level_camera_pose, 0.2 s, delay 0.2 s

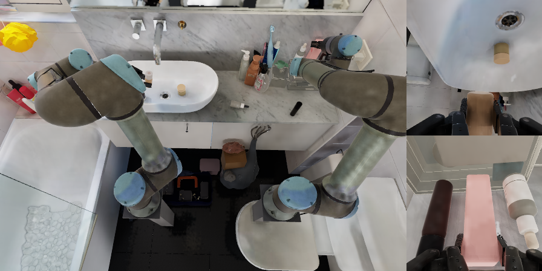R 591 784 918, 8 64 76, -99 0 11, 46. L -254 804 693, 91 41 8, -10 2 100, 33. Camera 988, 0 89 45, 100 0 0
R648696480508564576401500511046 L437701423591541508490502600033

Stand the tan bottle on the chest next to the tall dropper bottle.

R644688468507565576401499511058 L465701416586552497499508600000
